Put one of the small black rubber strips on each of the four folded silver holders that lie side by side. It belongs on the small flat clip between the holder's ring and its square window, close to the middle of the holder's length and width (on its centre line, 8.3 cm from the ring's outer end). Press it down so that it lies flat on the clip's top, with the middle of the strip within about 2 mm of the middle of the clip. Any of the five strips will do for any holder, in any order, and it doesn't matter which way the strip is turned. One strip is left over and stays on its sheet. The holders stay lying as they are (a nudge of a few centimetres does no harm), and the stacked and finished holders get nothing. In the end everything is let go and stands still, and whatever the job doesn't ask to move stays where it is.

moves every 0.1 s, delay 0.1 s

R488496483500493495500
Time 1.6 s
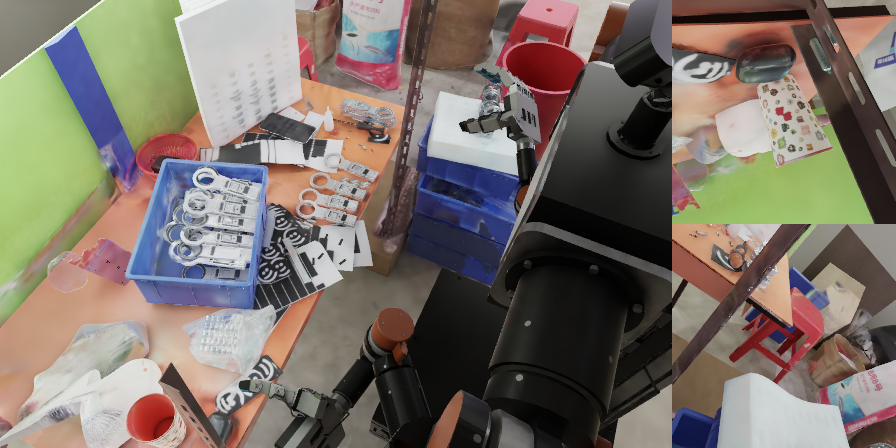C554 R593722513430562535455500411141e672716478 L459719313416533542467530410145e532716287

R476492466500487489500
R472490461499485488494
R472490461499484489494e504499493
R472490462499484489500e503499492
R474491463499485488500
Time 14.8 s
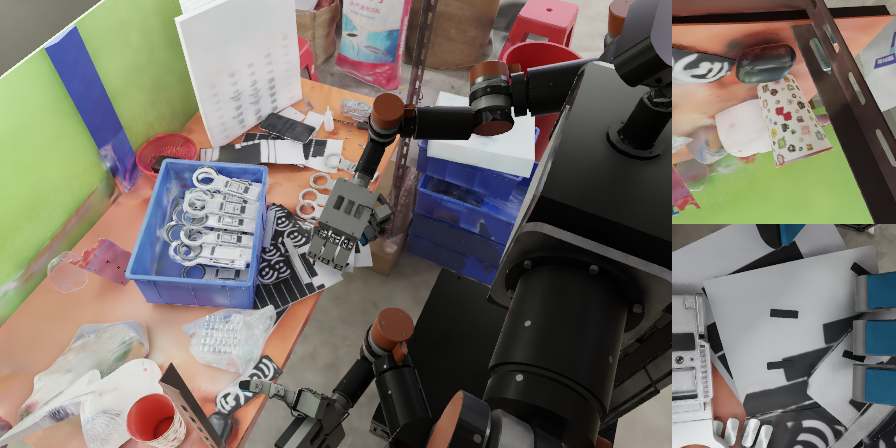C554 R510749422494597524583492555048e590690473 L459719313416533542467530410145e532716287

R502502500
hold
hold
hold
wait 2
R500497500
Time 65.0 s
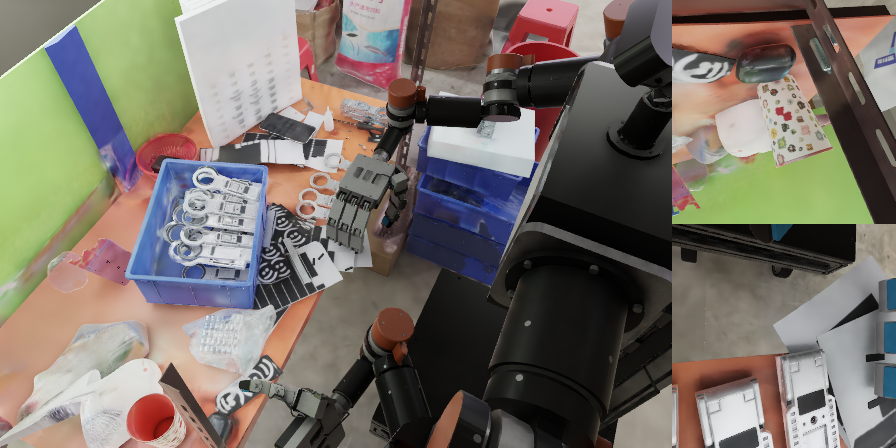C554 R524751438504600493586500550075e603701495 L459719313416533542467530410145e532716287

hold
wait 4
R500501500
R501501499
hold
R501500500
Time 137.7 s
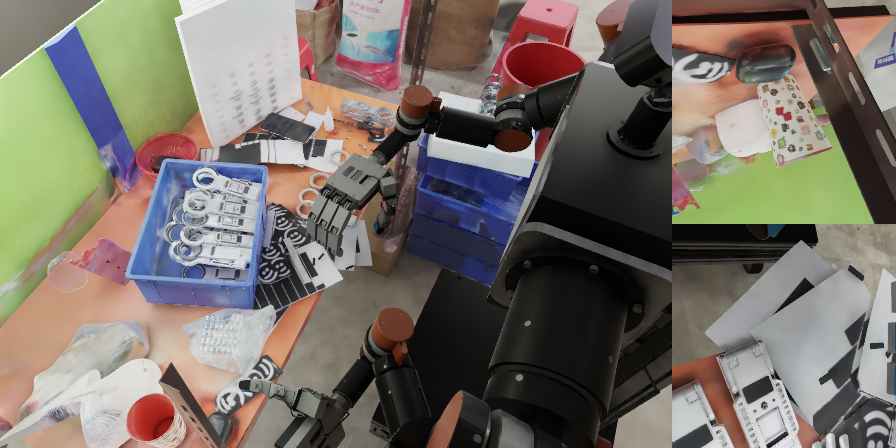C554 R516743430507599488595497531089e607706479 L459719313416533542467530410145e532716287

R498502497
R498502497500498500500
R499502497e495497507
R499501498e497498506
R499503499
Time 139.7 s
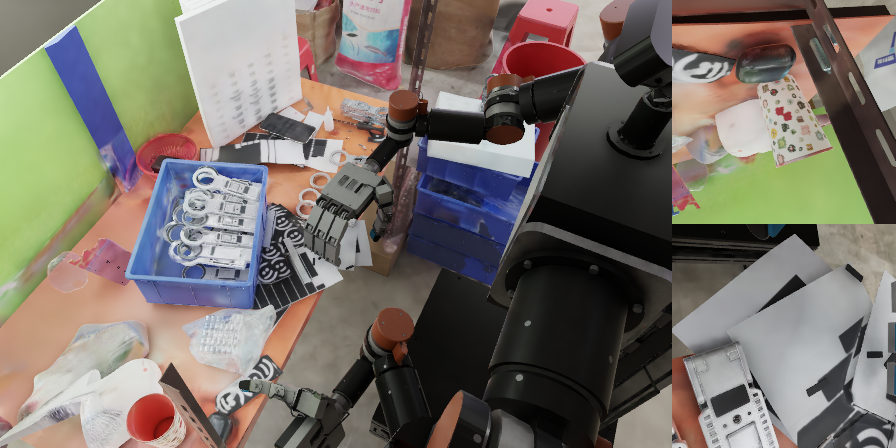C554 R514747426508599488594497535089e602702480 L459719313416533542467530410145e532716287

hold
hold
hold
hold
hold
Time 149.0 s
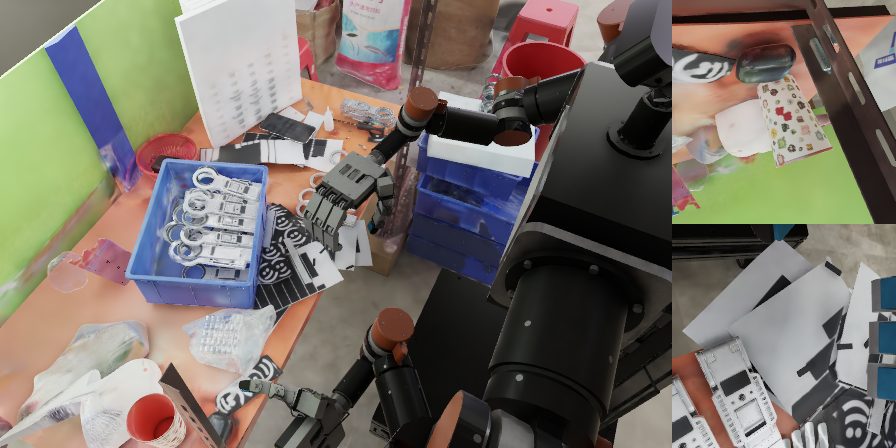C554 R513740428504599488596499527072e609707483 L459719313416533542467530410145e532716287

R505508502500499501506
R504506502
R504506501500499501513
R503506501500499501513
R503506501499500501506
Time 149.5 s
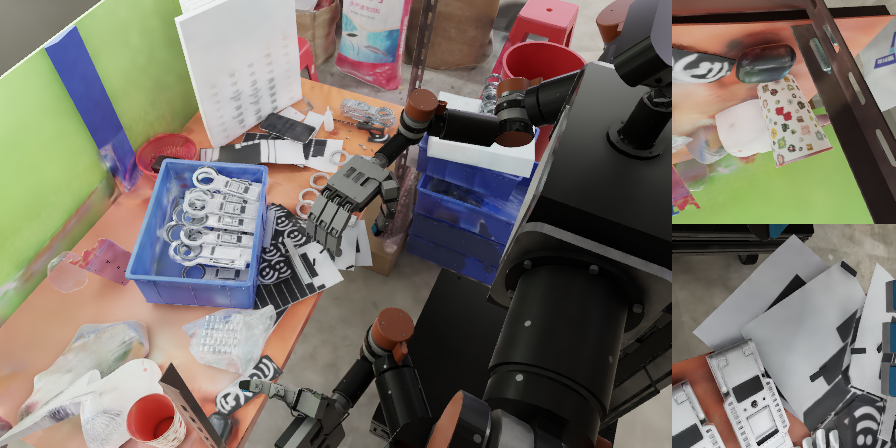C554 R515744429503599489596501528088e610708483 L459719313416533542467530410145e532716287

R502505501
R502505501
R502504501
R502504501500499500500
R501503501
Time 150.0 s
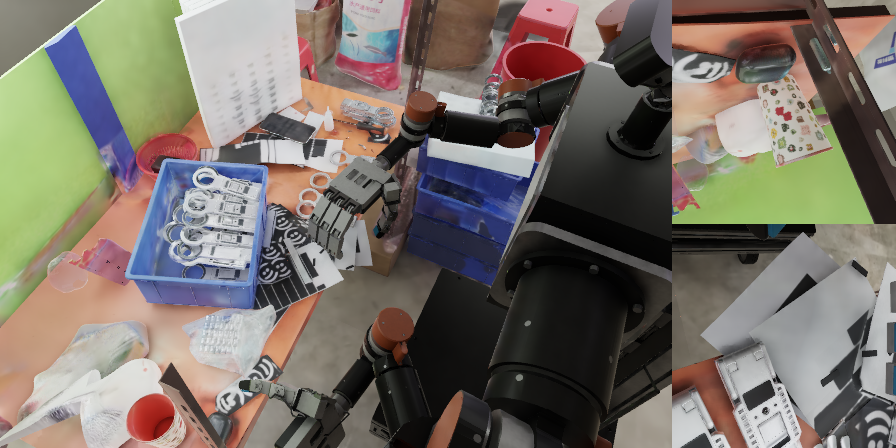C554 R516746429502599488596502529088e611709483 L459719313416533542467530410145e532716287

R500502501
R500502500
R500502500
R500502500
R500502499500500501500
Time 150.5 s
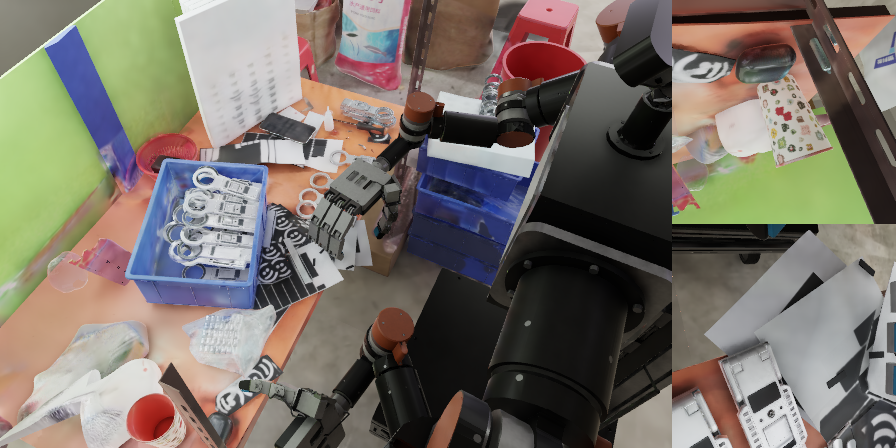C554 R516747430502599488596502529088e611708483 L459719313416533542467530410145e532716287

R500502499
R501503500
R500503500
R500502499
R500502499
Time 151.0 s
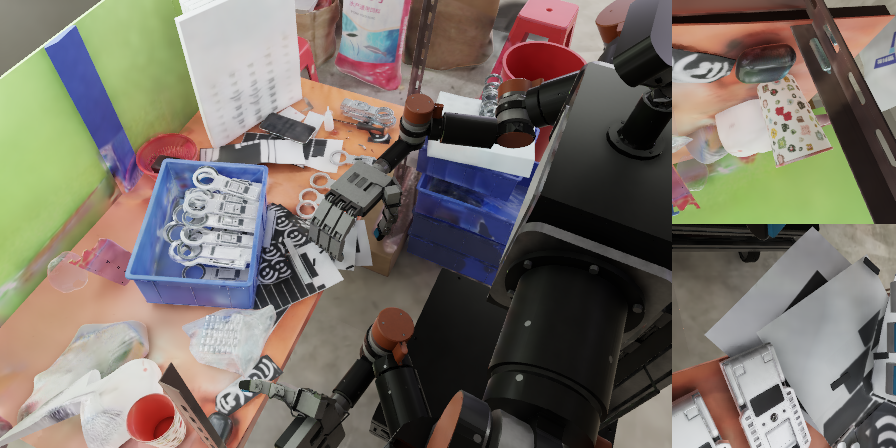C554 R516749429501599488596503529088e611709483 L459719313416533542467530410145e532716287

R500502500
R500502500
R500502500
R500502500e499499505
Re499499505
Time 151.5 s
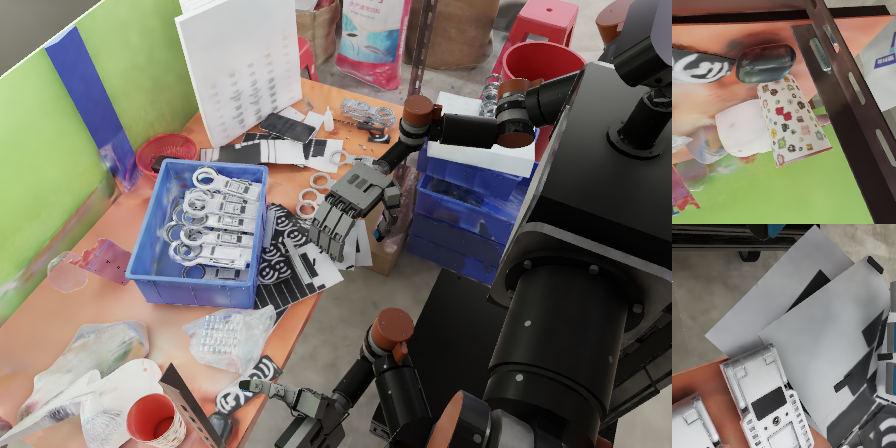C554 R516750429501599488596503529088e611708483 L459719313416533542467530410145e532716287

hold
hold
hold
hold
hold
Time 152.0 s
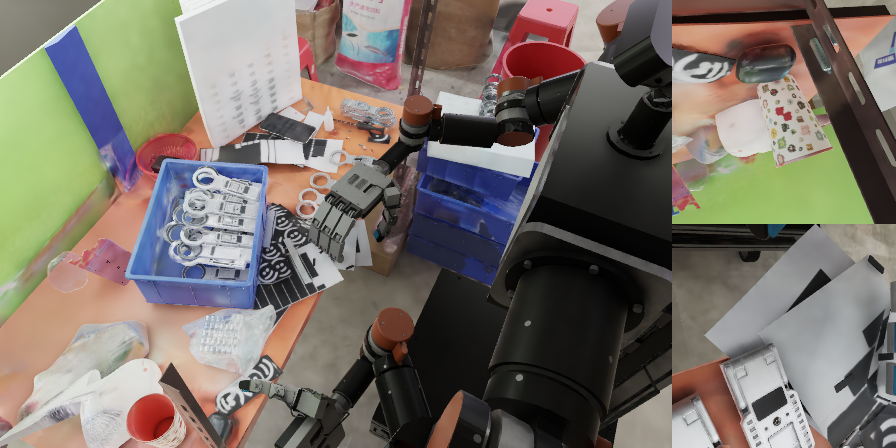C554 R516750429501599488596503529088e611708484 L459719313416533542467530410145e532716287

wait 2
R500501500
R500502500
R500502500
R500502500
R500502500
R500502500
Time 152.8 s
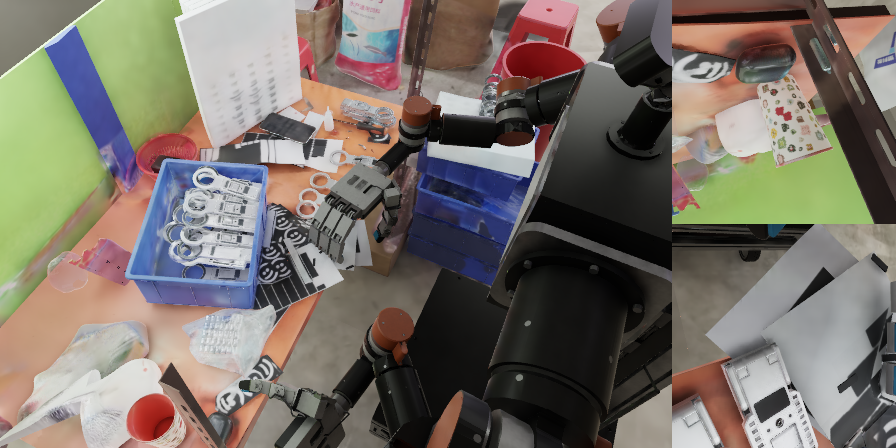C554 R516751429501599488596503529088e611708484 L459719313416533542467530410145e532716287

R500502500
hold
hold
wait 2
R500501500
R500502500
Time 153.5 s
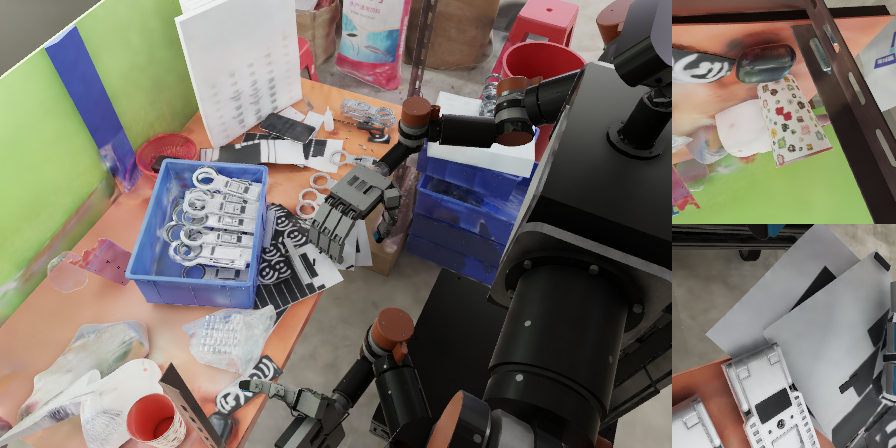C554 R516751429501599488596503529088e610708484 L459719313416533542467530410145e532716287

hold
hold
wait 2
R499501498500500500495
R498500496500500500494
R497500496
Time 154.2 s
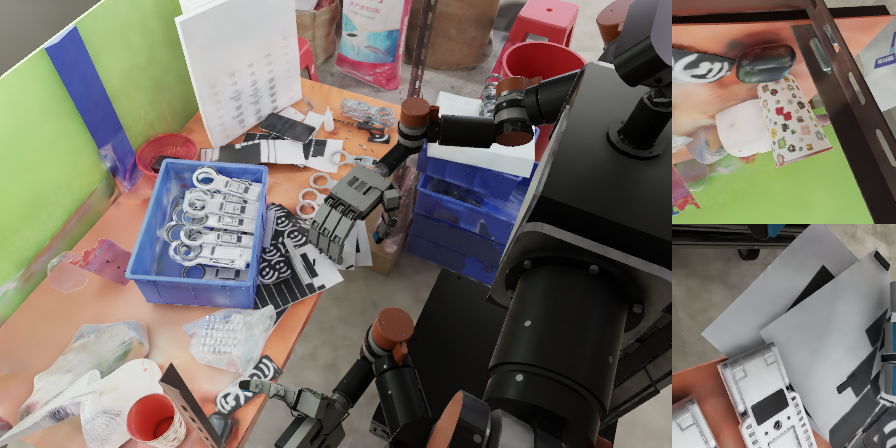C554 R516751428500599488596503529083e610708483 L459719313416533542467530410145e532716287

R498501497
hold
R499501499501500500494
R498501498501500500494
R498501498
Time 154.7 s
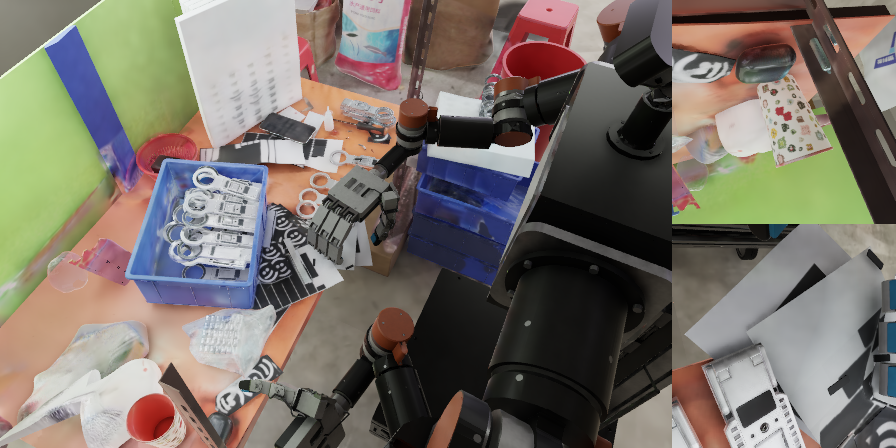C554 R515751427500599488596503529078e609707482 L459719313416533542467530410145e532716287

R499501498
R499501498
R499501498
hold
R499501499500500500494
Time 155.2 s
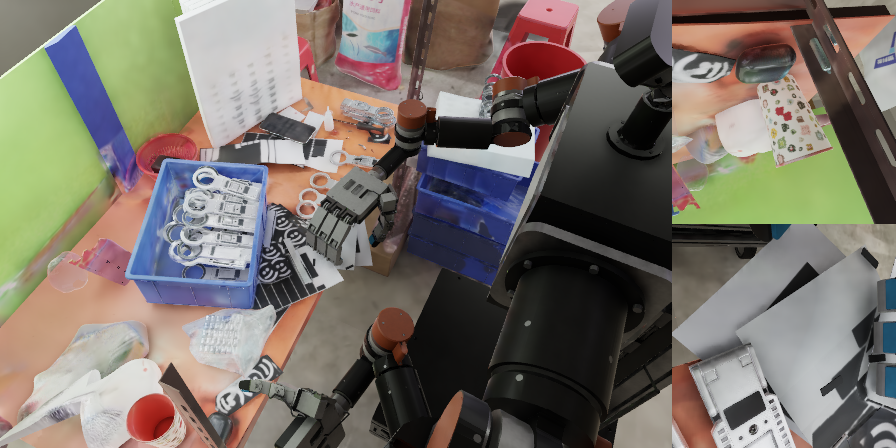C554 R514751426500599488596503529075e608707482 L459719313416533542467530410145e532716287

R499501499500500500494
R499501498
R499501498
R499501499
R499501499e496497504
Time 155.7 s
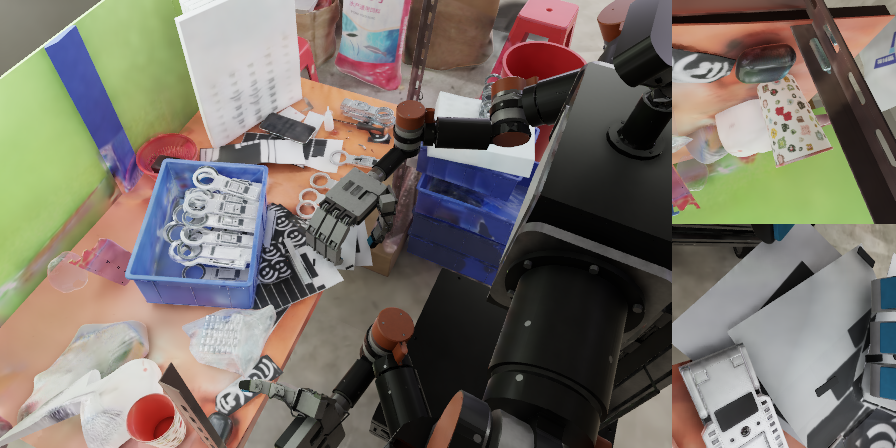C554 R513751425500599488596503529069e607706481 L459719313416533542467530410145e532716287

R499501498
R499502499
hold
hold
hold
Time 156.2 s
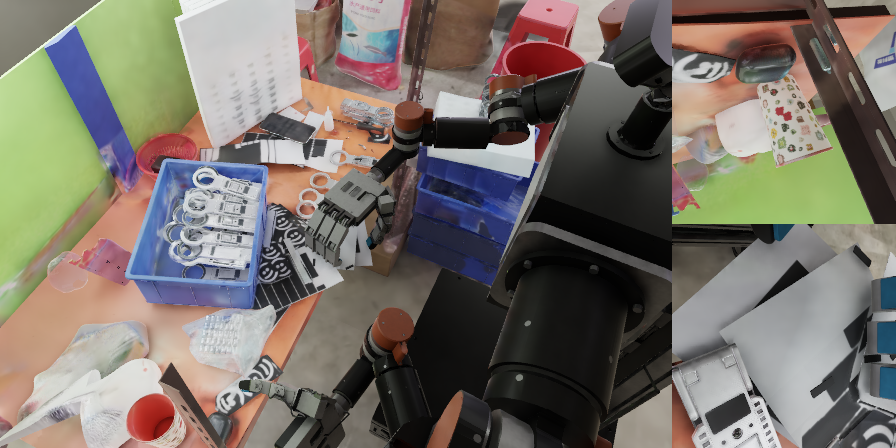C554 R512751425500599488596503529068e606706482 L459719313416533542467530410145e532716287

hold
R501500501
R501498501
R500497501
R500497501
hold
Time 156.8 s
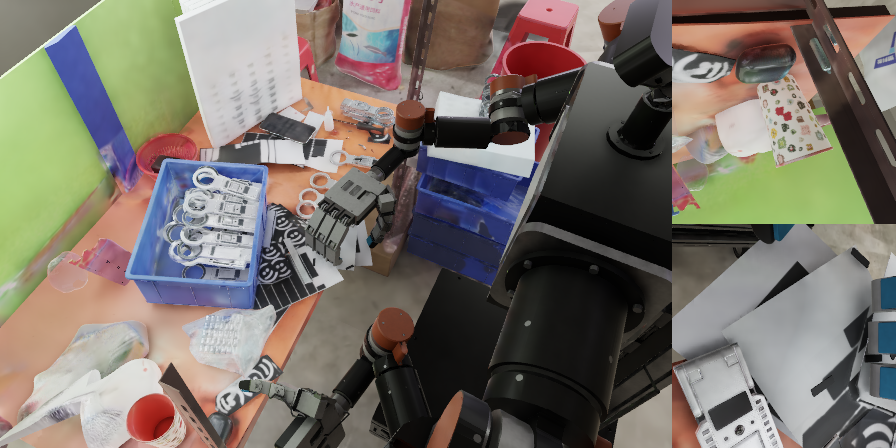C554 R513750425500599489596503529068e607706482 L459719313416533542467530410145e532716287

hold
hold
hold
R501498500
R501495501
R501491504500501500500
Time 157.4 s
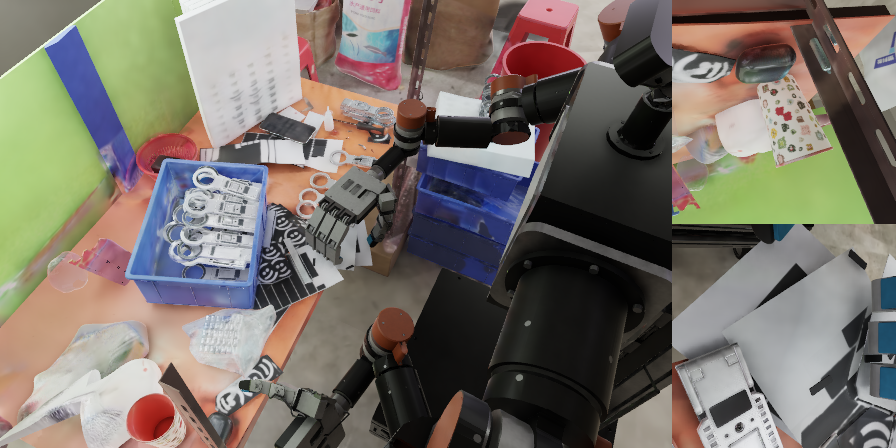C554 R513749425500599488596503529068e608707483 L459719313416533542467530410145e532716287

R501488506500502500500
R501493504
R501493505500502500500
R501490507500503500500
R501492506
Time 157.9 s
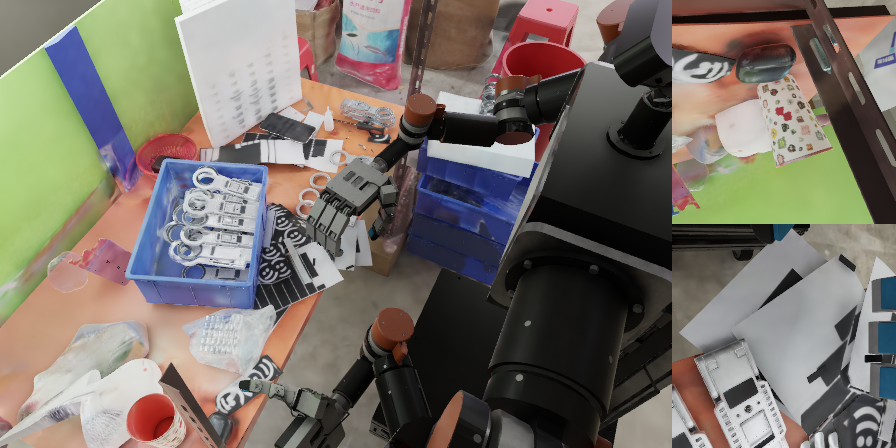C554 R513744428500599488597503525068e611709485 L459719313416533542467530410145e532716287

R502494508500503500500
R502494511500505500500
R503497513500505500500
R503499514500505500500
R502500509500503500500
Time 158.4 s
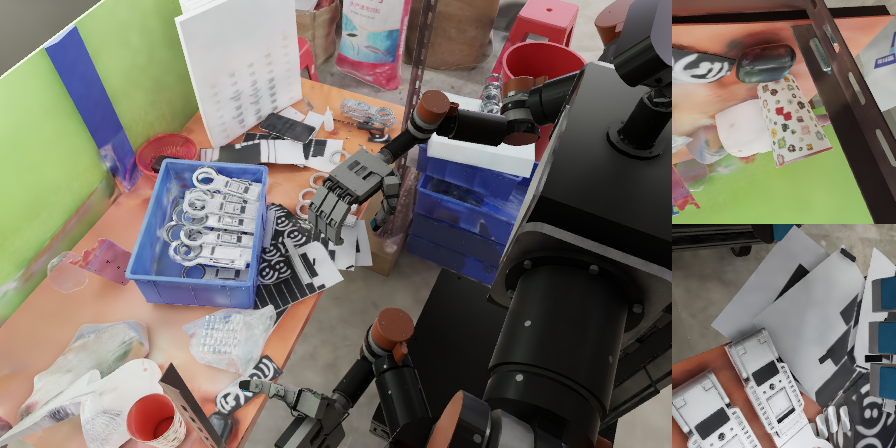C554 R515741434500599488598503518068e616711487 L459719313416533542467530410145e532716287

R502500508500503500500
R503500512500505500500
R502500510500504500500
R502500510500504500500
R502500512500505500500
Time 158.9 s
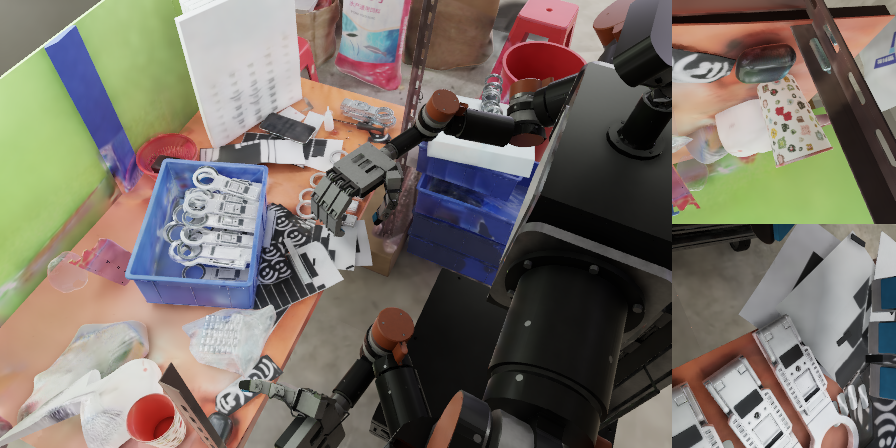C554 R516741439499599488599502511069e621714488 L459719313416533542467530410145e532716287

R502501511500504499500
R503500511500504499500
R503499513501506500500e511505494
R502500511500505500500e510504493
R502500510499504500500
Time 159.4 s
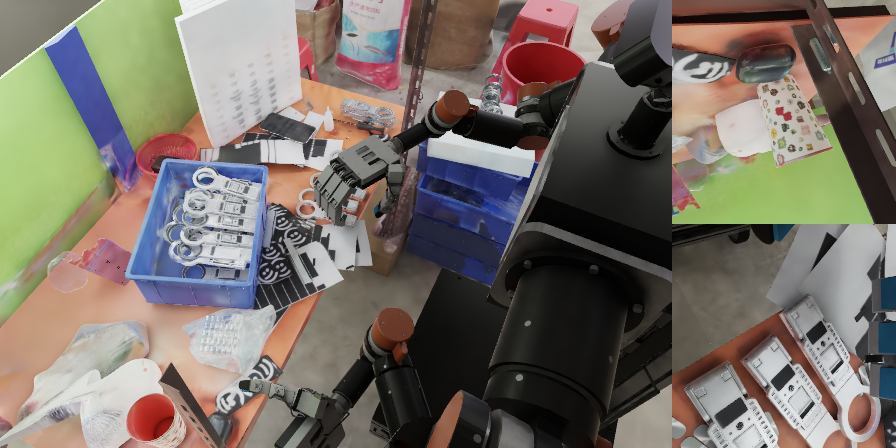C554 R517741445499599489600502502069e626716487 L459719313416533542467530410145e532716287

R502500513500505500500
R502500511500505500500
R502500511500504500500
R502500513500505500500
R502500511500504500500
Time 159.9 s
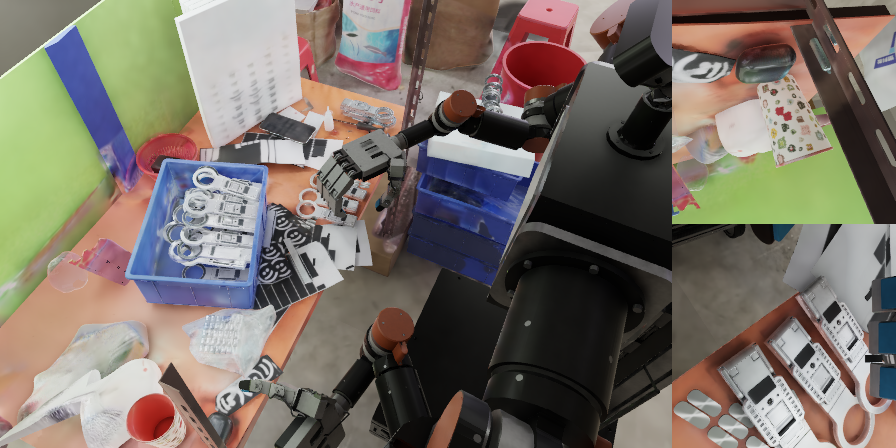C554 R518741451498599489600501493068e630717487 L459719313416533542467530410145e532716287

R502500510500504500500
R501500512500505500500
R501500510500504500500
R501500509500503500500
R501500509500504500500e504502492
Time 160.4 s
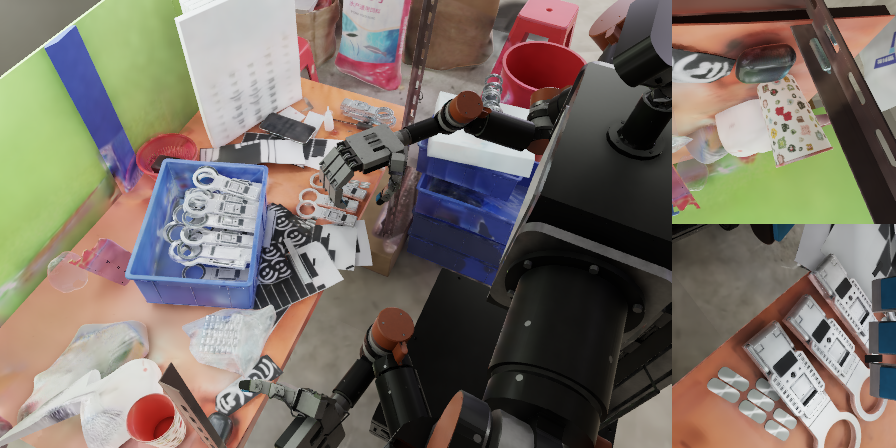C554 R519741457497599489599501486069e634718486 L459719313416533542467530410145e532716287

R502500509500504500500e504502491
R501500505
R501501505500502500500
R501501506
R501501506500502500500
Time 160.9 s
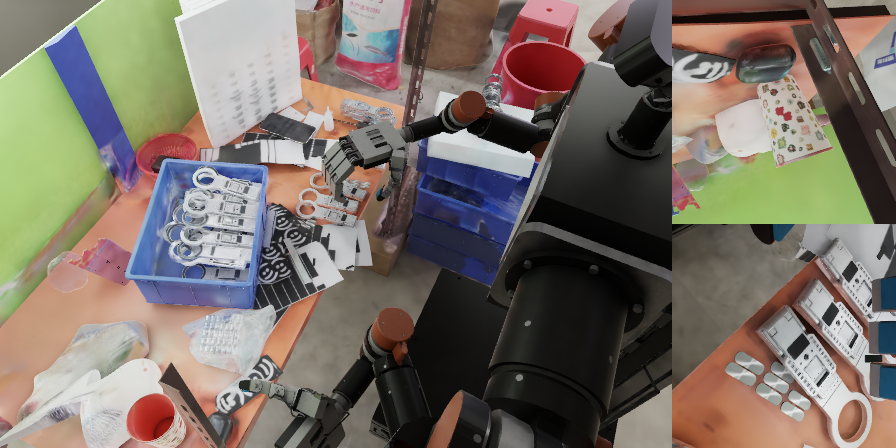C554 R519742460496599489598501481068e636719484 L459719313416533542467530410145e532716287

R500501506
R500501504500502500500
R500501503
R501501503500501500500
R500501504
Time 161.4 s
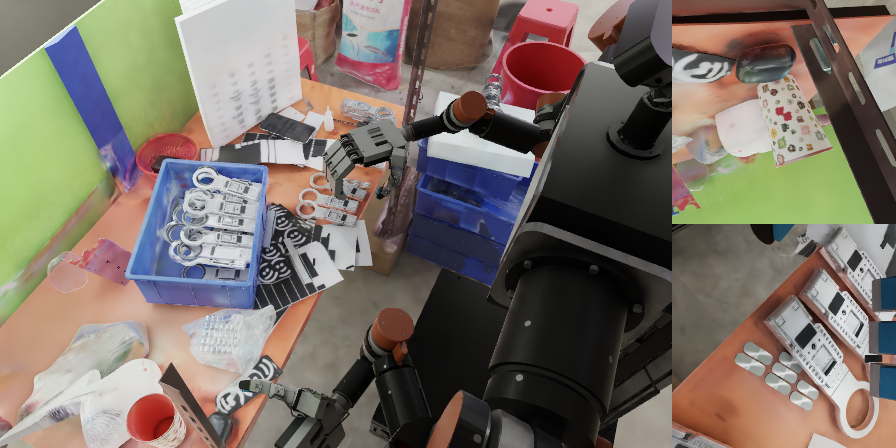C554 R519742463496599489598501478068e637719483 L459719313416533542467530410145e532716287

R500501503500501500500
R500501503500502500500
R501501502
R500501502
R500501502
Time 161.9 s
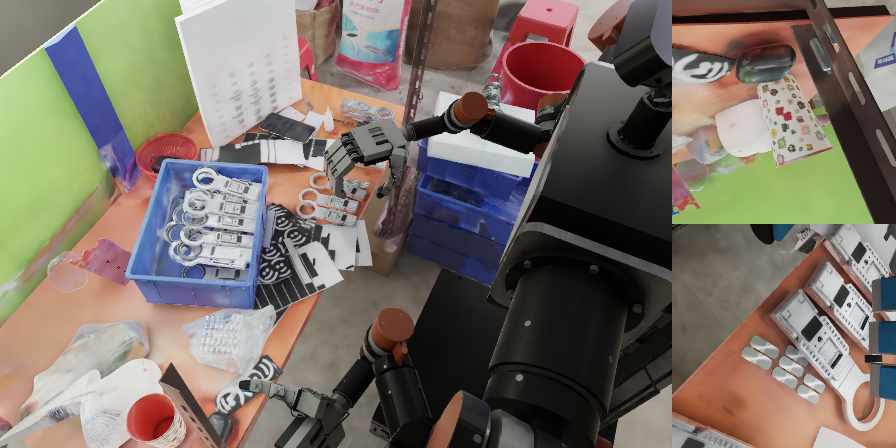C554 R520743464496599489597501476068e637719483 L459719313416533542467530410145e532716287

R500501502500501500500
R500501502
R500501502
R500501503500501500500
R500500503e500500495
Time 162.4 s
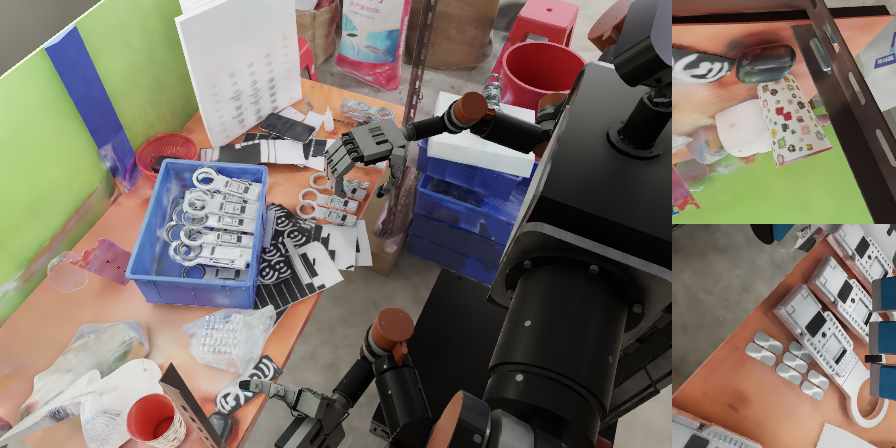C554 R520744465496599490597501475068e638719483 L459719313416533542467530410145e532716287

hold
R500501501500501500500
R500502502
hold
hold
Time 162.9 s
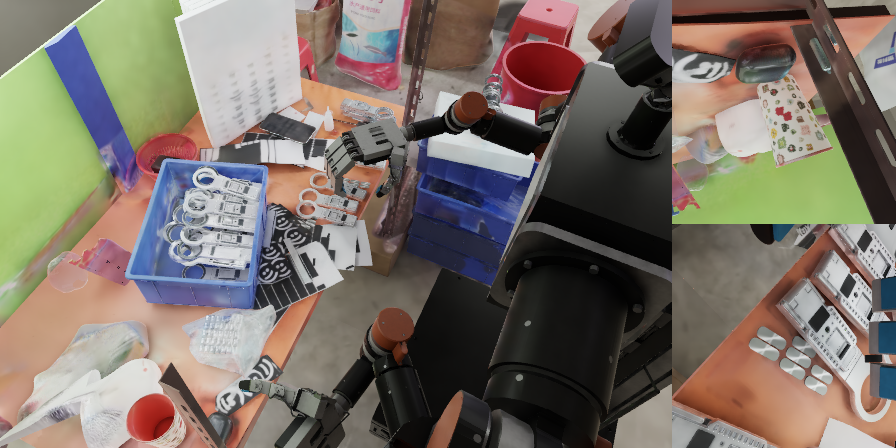C554 R520744466496599490597501474068e638719482 L459719313416533542467530410145e532716287

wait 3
R501500501499501499500
R501500502497501499500
R501502501
R500504501
R500502500
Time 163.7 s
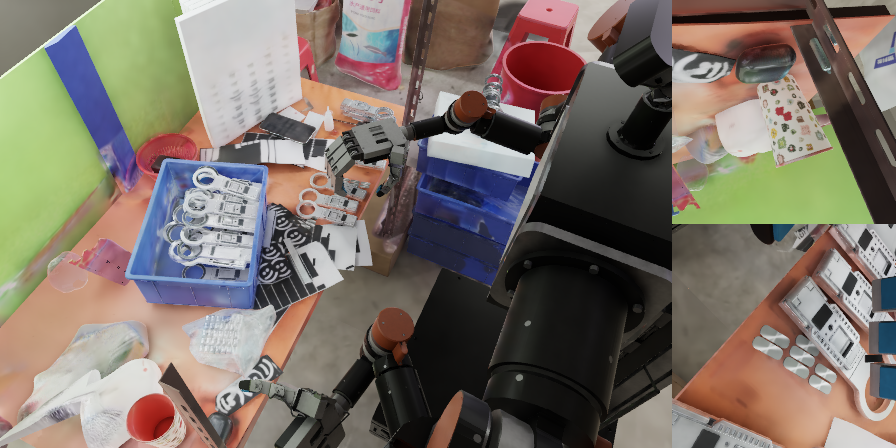C554 R520745466496599487596500473069e638719482 L459719313416533542467530410145e532716287

R500502500
R500503500
R501503500
R501503500
R500503500
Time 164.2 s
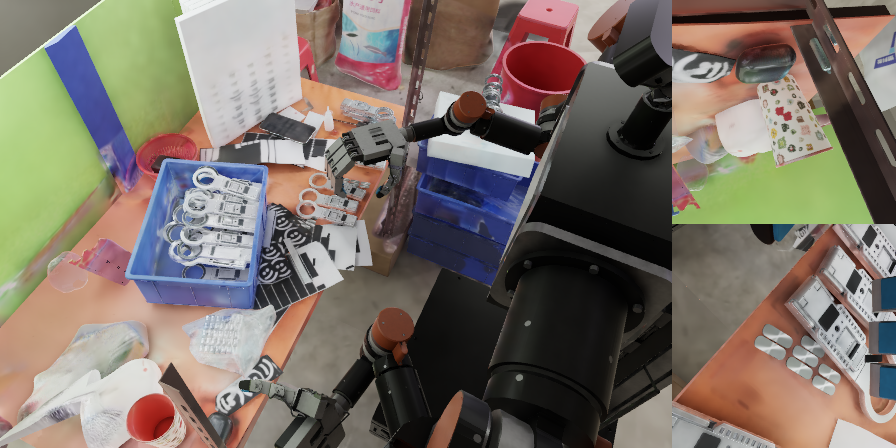C554 R520746466496599487596500473069e638719483 L459719313416533542467530410145e532716287

R500503500
R500502500
R501502500
R501503500
R500503500
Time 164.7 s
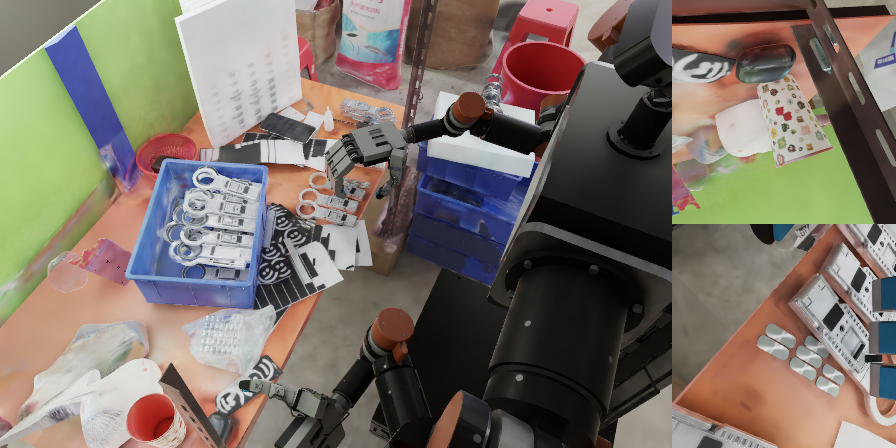C554 R520747466496599488596500473069e638719483 L459719313416533542467530410145e532716287

R500502499
R500502499
R500502500
R501502500
R501503500
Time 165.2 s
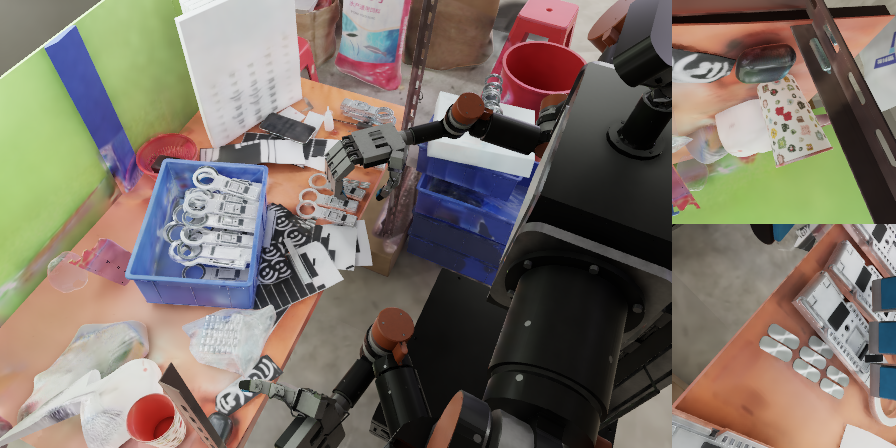C554 R520748466496599487596500473069e638719483 L459719313416533542467530410145e532716287

R500502500
hold
hold
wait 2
R501501500
R500502500
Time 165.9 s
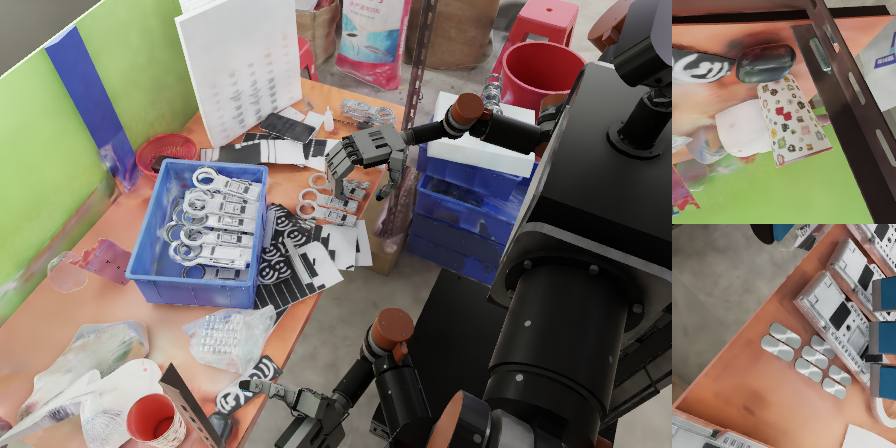C554 R520749466496599487596500473069e638719483 L459719313416533542467530410145e532716287

hold
hold
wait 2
R503500501501499500507
R504500501501499500507
R504501501500500500505
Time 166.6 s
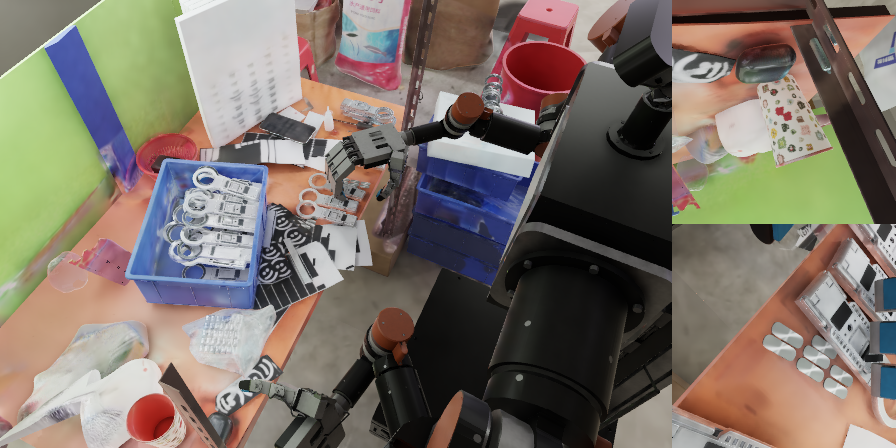C554 R520749467496599488596500474072e639719484 L459719313416533542467530410145e532716287

R504500501
R503500501500500500509
R503501501500500500508
R503500501500500500505
R502500501
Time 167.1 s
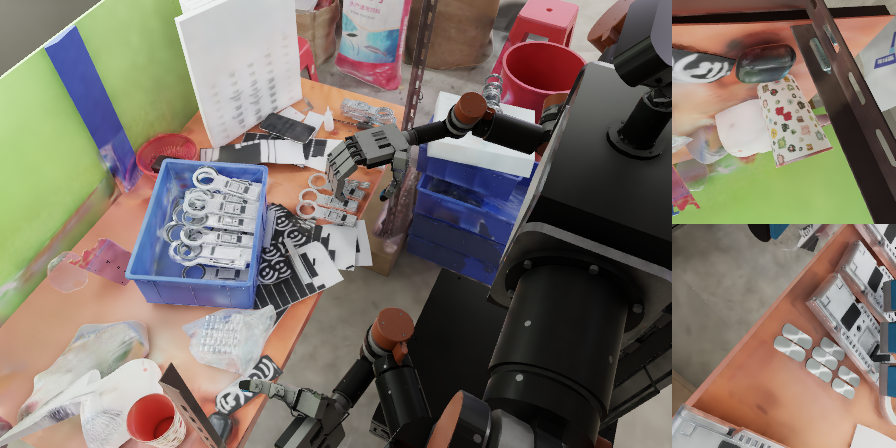C554 R522749467497599488596500474081e641719484 L459719313416533542467530410145e532716287

R502500501
R502500501
R502500501500500500508
R503500501500500500508
R503500501
